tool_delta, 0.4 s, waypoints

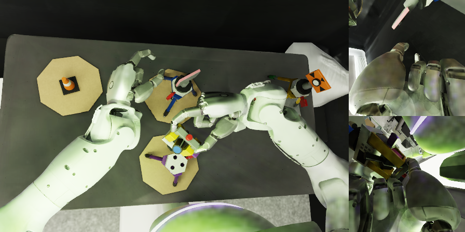R 135 544 37, -62 37 -69, 73 -3 -68, 61, tips -58 -55 202, -57 -128 201, -29 -73 101, -9 -77 96, 11 -85 87. L 67 608 242, 78 32 54, -57 1 82, 35, tips -47 74 196, -46 117 196, -23 80 98, -2 81 92, 15 86 84. Camera 857, 19 97 16, 98 -19 0

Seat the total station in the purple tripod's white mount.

R512548548488506495487t500500500i500500500 L500500500500500500503t500500500i500499500r500500500
